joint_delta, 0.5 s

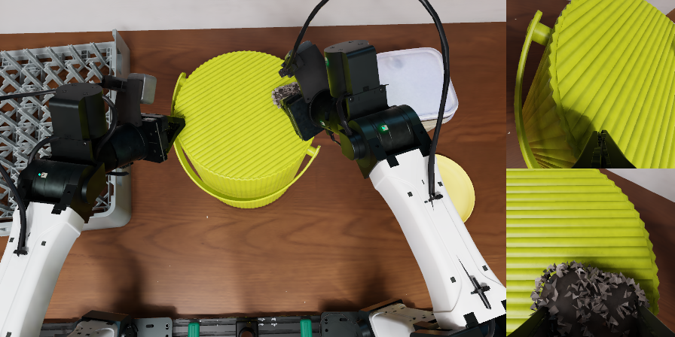R joints 18 87 85 -44 -11 -11, 392 -97 286, 58 39 -72, 55 -83 -1, 44. L joints -10 76 66 -32 32 -15, 353 103 282, 55 -62 -56, -35 -78 52, 0. Camera 66 -15 885, 32 -1 -95, -3 -100 0

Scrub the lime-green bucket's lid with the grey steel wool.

R531508500491514501494 L499510502489497500500
